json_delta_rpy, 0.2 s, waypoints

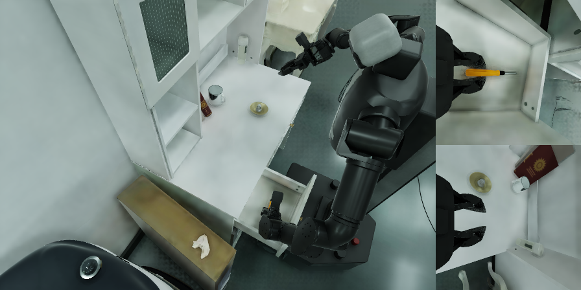R 430 -373 168, 69 2 -73, 3 -100 0, 37. L 172 242 -175, 12 -55 -82, -98 -22 0, 20. Camera 160 805 1118, 28 -50 -82, -87 -49 0

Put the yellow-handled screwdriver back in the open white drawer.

{"right": {"position": {"x": -0.1, "y": -0.1, "z": -0.1}, "rotation": {"roll": 0.0, "pitch": 0.0, "yaw": -0.1}, "grip": 0.41}, "left": {"position": {"x": 0.6, "y": 0.4, "z": -2.9}, "grip": 0.01}}
